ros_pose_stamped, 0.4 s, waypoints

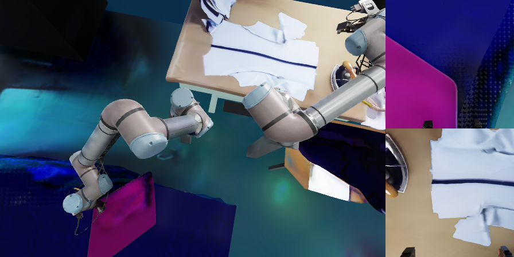R 376 -369 449, 47 -1 -88, 1 100 0, 87. L -582 622 22, 0 0 -100, 72 70 0, 45. Camera -403 158 1280, 24 5 -97, 22 -98 0
right_pose: {position: {x: 0.3760, y: -0.3685, z: 0.4486}, orientation: {x: 0.007, y: 0.970, z: -0.003, w: 0.242}}
right_gripper: {position: 0.0874}
left_pose: {position: {x: -0.5818, y: 0.6223, z: 0.0220}, orientation: {x: -0.388, y: -0.922, z: 0.002, w: 0.002}}
left_gripper: {position: 0.0448}

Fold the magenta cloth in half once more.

left_pose: {position: {x: -0.5814, y: 0.6231, z: 0.0163}, orientation: {x: -0.391, y: -0.921, z: -0.001, w: 0.001}}
left_gripper: {position: 0.0451}
